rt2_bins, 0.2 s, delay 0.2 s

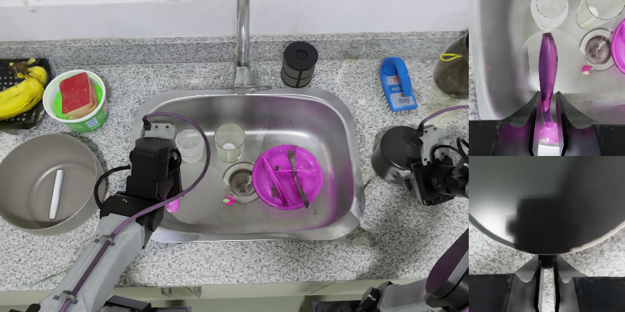R 265 -383 200, 43 13 -89, 29 -96 0, 8. L 304 165 237, 70 -8 -71, -7 -100 5, 16. Camera -4 37 1024, 41 -1 -91, -3 -100 0

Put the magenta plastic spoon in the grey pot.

0 128 128 128 128 128 128 255 127 153 148 133 136 130 255
